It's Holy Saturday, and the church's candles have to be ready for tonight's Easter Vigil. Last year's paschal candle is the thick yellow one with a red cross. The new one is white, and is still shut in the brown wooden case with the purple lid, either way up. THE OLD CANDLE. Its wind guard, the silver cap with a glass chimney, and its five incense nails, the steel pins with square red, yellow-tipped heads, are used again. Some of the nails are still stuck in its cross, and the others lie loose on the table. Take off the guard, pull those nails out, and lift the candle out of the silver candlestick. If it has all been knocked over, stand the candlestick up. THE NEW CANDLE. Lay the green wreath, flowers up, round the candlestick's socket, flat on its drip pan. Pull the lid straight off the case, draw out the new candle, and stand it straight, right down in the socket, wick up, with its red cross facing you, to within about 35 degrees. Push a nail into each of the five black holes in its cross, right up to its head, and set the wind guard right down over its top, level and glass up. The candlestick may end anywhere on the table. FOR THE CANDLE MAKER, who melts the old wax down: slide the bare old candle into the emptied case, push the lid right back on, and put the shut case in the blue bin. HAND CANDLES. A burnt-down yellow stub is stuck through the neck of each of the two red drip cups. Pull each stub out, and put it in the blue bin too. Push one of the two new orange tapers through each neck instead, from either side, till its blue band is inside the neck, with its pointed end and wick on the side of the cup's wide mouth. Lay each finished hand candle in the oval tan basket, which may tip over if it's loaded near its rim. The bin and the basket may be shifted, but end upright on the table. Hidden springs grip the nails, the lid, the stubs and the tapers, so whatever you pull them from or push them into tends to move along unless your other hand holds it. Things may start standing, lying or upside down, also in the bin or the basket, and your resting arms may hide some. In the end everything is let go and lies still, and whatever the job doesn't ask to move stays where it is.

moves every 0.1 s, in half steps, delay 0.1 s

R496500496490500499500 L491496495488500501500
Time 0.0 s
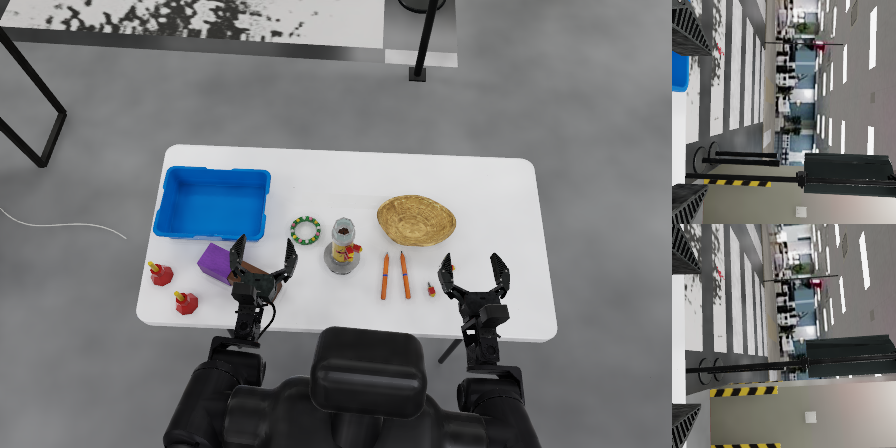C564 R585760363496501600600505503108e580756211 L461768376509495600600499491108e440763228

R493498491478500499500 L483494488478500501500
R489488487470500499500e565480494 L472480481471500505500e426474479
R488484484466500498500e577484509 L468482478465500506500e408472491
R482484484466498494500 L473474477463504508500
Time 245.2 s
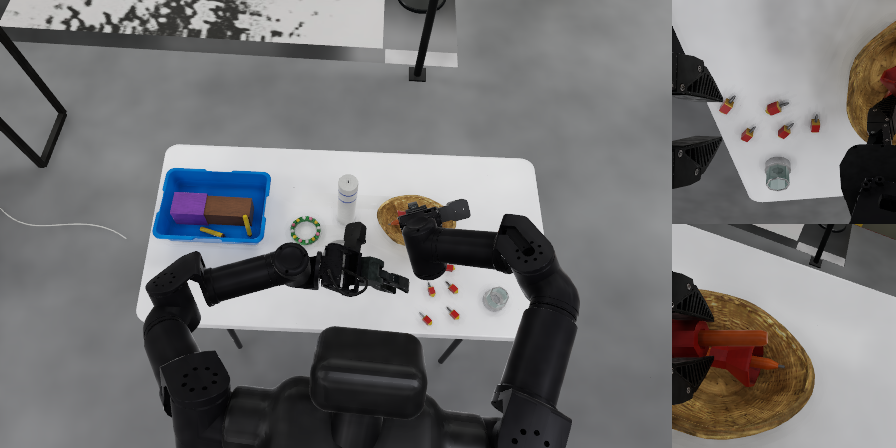C564 R563803403511583554529549418033e594697320 L546787343565576499575436484033e421737315

R498504504
hold
hold
hold
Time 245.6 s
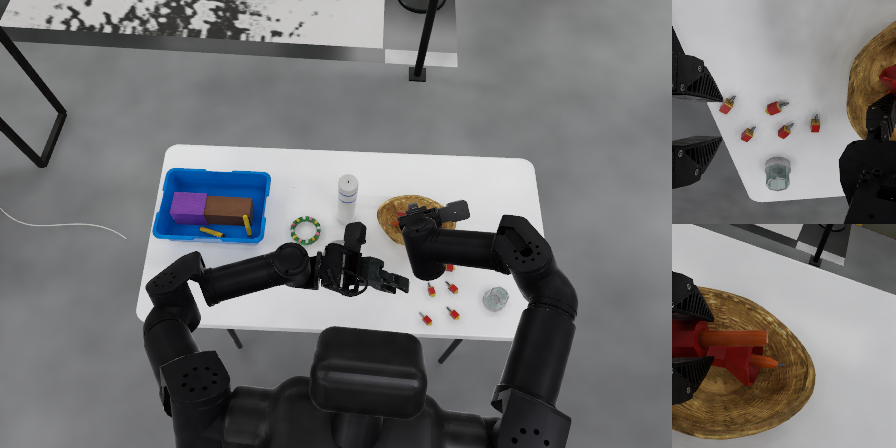C564 R562803403511583554529549418033e593699320 L546787343565576499575436484033e421737315

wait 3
R500500496500512500490
R503500492500522500490
R495502487500528500490
R497506488500530500490
R493518491500518502490
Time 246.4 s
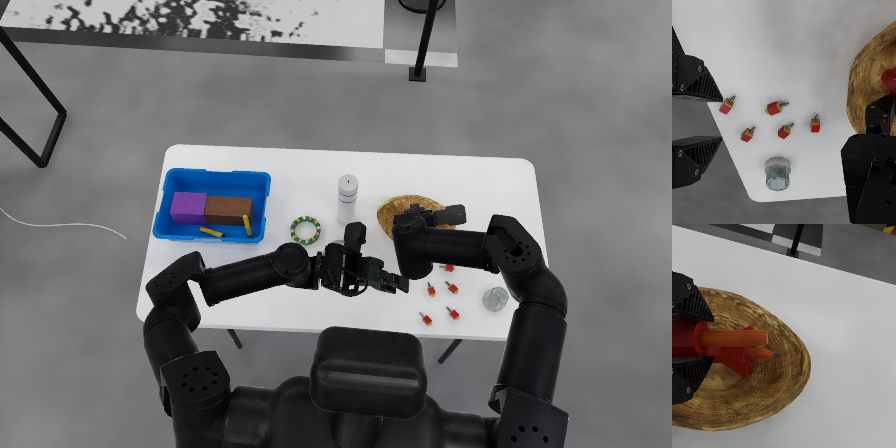C564 R564803402522583552514550414033e588702321 L546787343565576499575436484033e421737315

R495526495500506502490
R501528494500504500490
R498518496
R498514498
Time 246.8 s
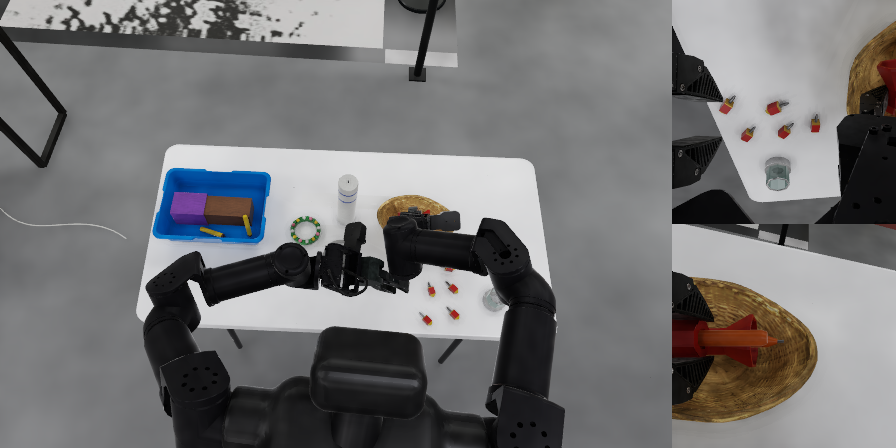C564 R563808401523583551511550414033e585706322 L546787343565576499575436484033e421737315

R502512500
R500516500
R498516498
R498510498e496506500 Le500500500
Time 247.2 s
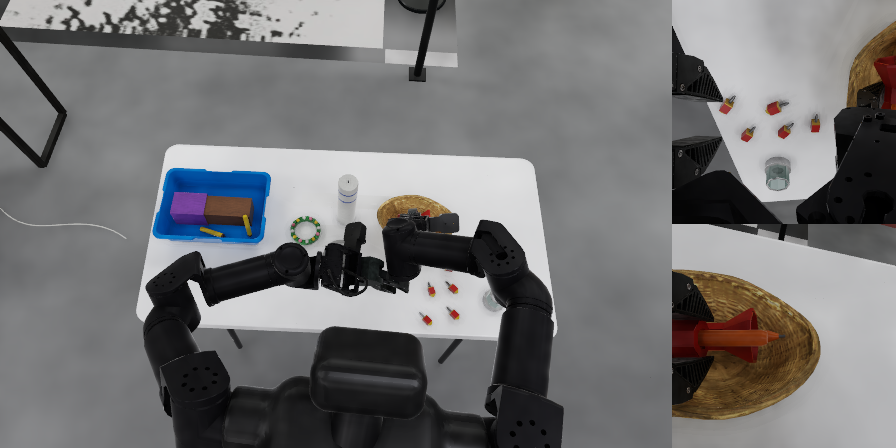C564 R563810401524583551510550414033e584708321 L546787343565576499575436484033e421737315

R498510500
R500508500e494500501 Le500500500
R500508496
R500502498498500500514
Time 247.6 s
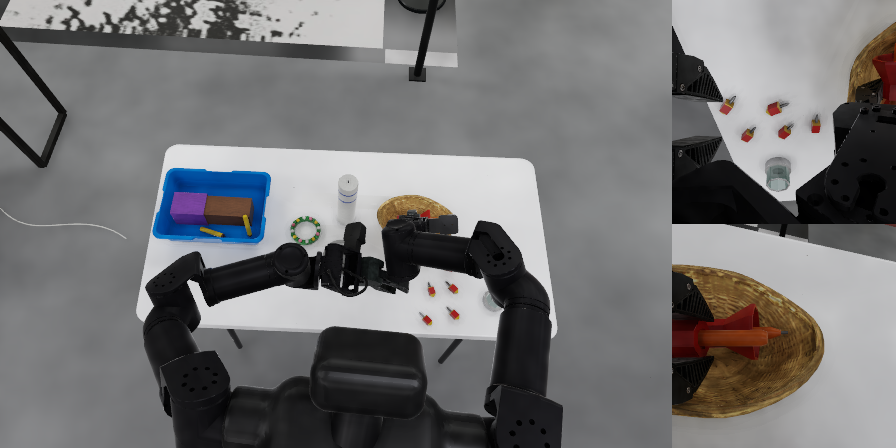C564 R563812401523583551510550414033e584708321 L546787343565576499575436484033e421737315

R498500500498500500513
R500500498500500500511
R500500498500500500505
hold
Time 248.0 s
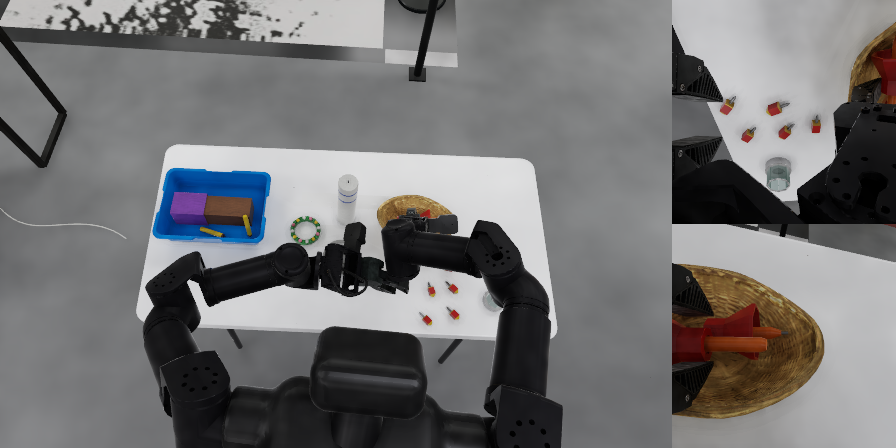C564 R563812401523583551511550414044e583708321 L546787343565576499575436484033e421737315

hold
hold
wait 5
L472500501
L443502501
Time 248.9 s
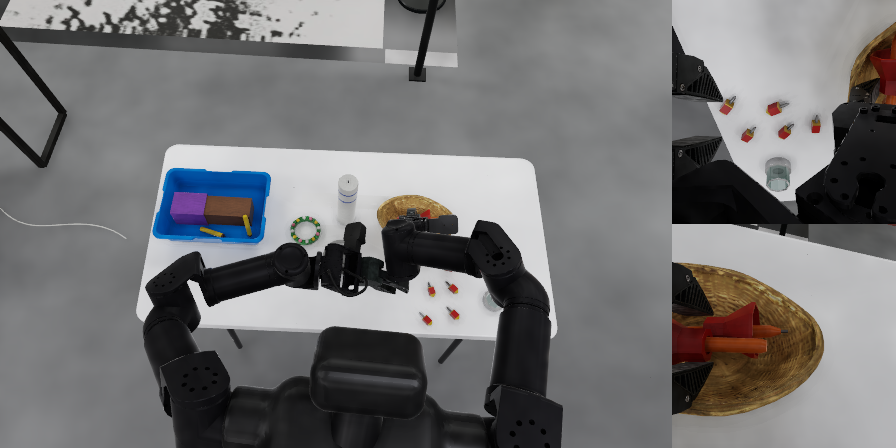C564 R563812401524583551510550414044e583708321 L545787343566575499574435484033e418736314

L423508503
L424510499
L440510499500502502500
L446516516507508505511
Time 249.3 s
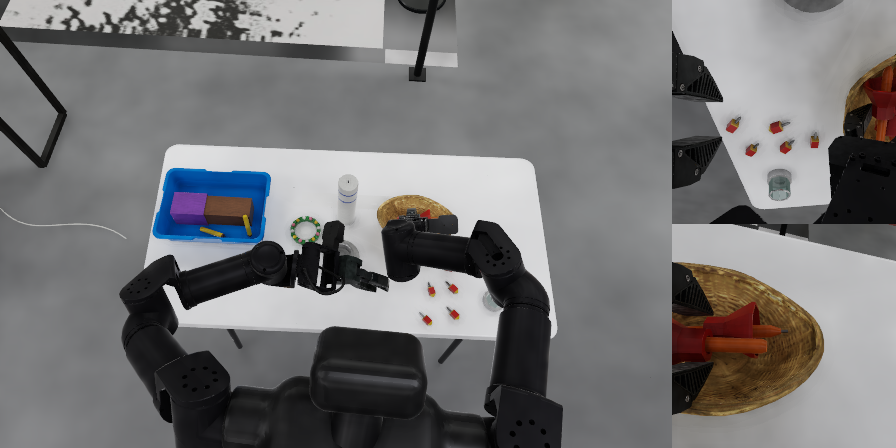C564 R563812401524583551510550414044e583708321 L531788344565576500575435484033e410732311

L446522532513512508511
L440526549517510512509
R498482498 L442528550517512512526
R498464496 L444528548517512512523e498492504
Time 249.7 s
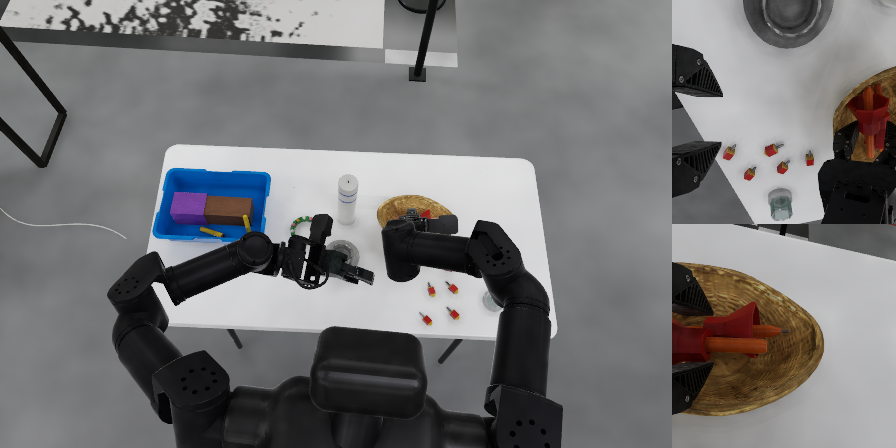C564 R562811400523583550511549414044e584707322 L521791352561579502576442469048e407729311

R500452498e520478500 L442528552517512512518e500494504
R504468500e514490498 L466516530509506507507
R500468498 L466516530511506507513
R503456494500504502500 L455524539515512510512
